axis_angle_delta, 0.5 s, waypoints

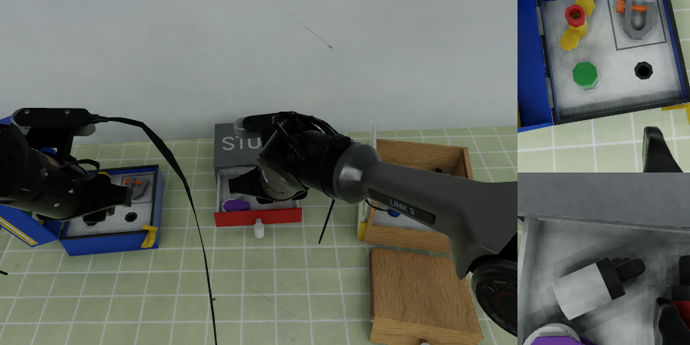R 463 28 55, 49 6 -87, 12 -99 0, 22. L 367 264 151, 47 -4 -88, -9 -100 0, 32. Camera 24 42 581, 67 2 -74, -1 -100 -4

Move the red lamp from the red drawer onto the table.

right position: 0.1 0.1 3.6; rotation: 0.92 -0.30 0.26 0.5; gripper: 1.7
left position: 0.0 0.0 0.0; gripper: 3.1
